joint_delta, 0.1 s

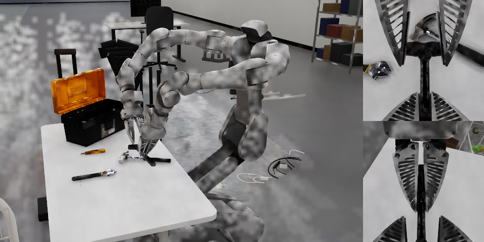R joints 15 -54 -120 -93 55 -2 41, 302 -34 147, 12 71 -70, 99 0 17, 44. L joints -8 45 103 -100 -44 36 -40, 308 22 110, 15 -44 -88, -99 0 -17, 14. Base. Camera 913 1469 824, -45 -82 -34, -88 48 0

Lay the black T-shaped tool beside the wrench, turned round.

R497502501501498501496501 L500500500500501500500486 B500500500
